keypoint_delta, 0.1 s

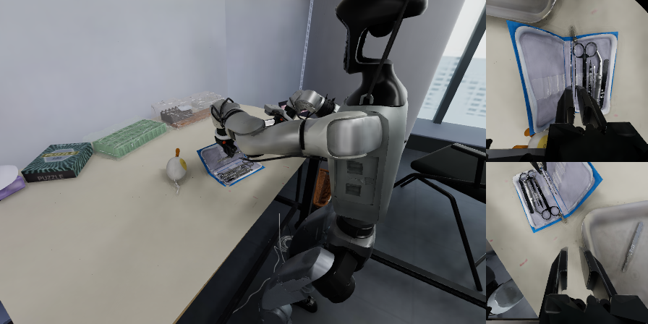R 96 381 776, -61 77 -19, -29 1 96, 17. L -41 388 670, 12 96 27, 66 13 -74, 7. Camera 442, 0 53 85, 100 0 0

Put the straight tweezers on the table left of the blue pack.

R500500500497500507502500493 L501500482495498507504500496
